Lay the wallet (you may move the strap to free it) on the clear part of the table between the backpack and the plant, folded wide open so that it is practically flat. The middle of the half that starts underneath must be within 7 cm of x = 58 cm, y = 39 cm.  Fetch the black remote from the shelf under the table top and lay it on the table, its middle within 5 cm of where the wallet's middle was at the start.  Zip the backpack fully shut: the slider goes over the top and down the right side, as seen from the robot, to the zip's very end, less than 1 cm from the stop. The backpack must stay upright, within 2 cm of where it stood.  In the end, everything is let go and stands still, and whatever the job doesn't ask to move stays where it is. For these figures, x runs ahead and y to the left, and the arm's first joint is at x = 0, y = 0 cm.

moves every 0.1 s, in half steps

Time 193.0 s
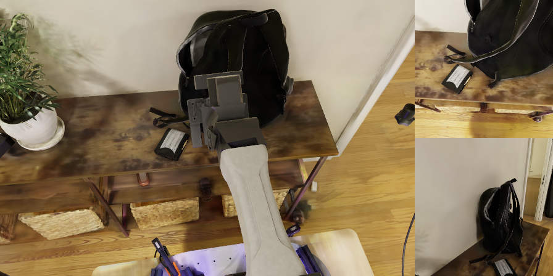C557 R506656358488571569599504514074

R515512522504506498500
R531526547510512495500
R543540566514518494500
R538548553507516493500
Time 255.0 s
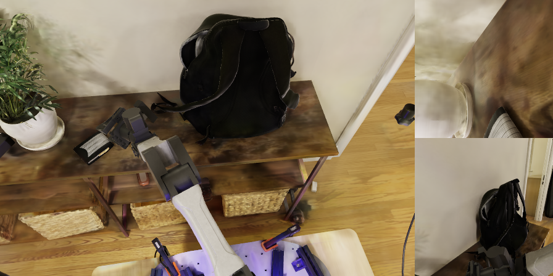C557 R412734410429539558544590494061

R487494496543492458500
R487494496543492458505
R487496494542492457505
R485498492540490458505
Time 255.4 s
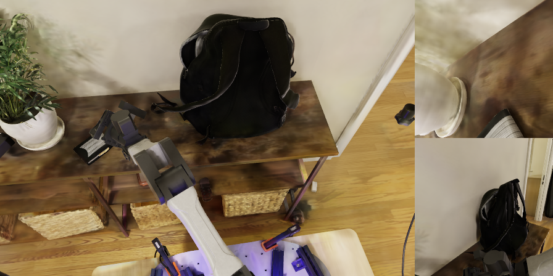C557 R409733408432539562558580513065

R487500491540490458500
R488502492540492458500
R490502493542492457500
R488500492543492458500
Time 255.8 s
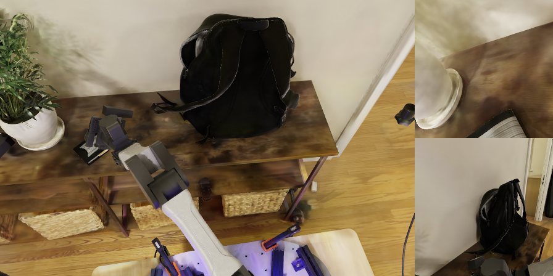C557 R405734406437540567573560533065

R487500491543490458500
R484498491542490460505
R481496491543490461505
R481496494545490462500
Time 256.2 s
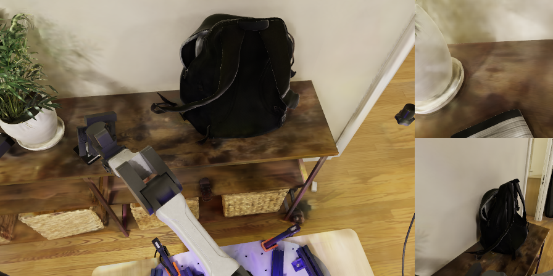C557 R401735402440540570580536548070

R483496498545490462500
R484498499546490464500
R485500502546492464500
R487508499542490462500
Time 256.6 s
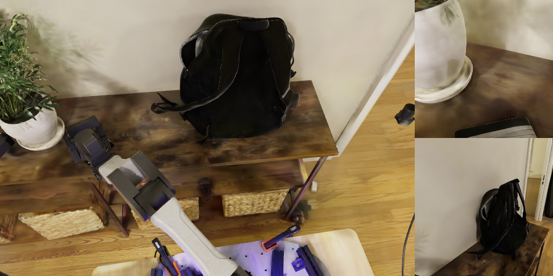C557 R397733400443537573581510558070

R490520496538490461500
R501542490526492462500
R511560485515494465500
R518570486507496468500
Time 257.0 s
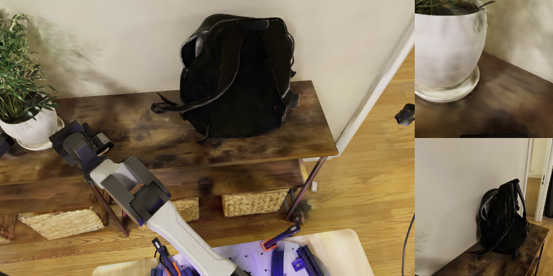C557 R393730398444534575577490563070

R523576486499498475500
R525578487492500479500
R523578486489500482500
R523580483486500485500
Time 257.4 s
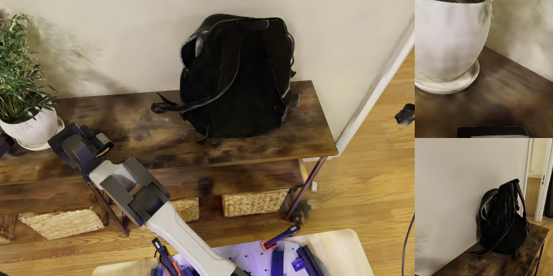C557 R394732397445537575576485563070

R523580483486500485500
R523580483485500487500
R522576485487500488500
R519572485488500489500
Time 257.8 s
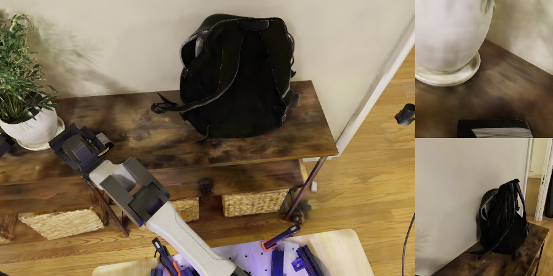C557 R395734397447541574576484563070

R516568488490500491500
R516566488491500492500
R515564489491500492500
R515562489493500493500
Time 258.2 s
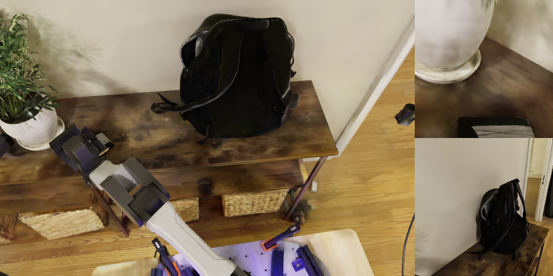C557 R396737396447542574575484564070

R515558489493500493500
R512540492494500495500
R505518497
R505516497
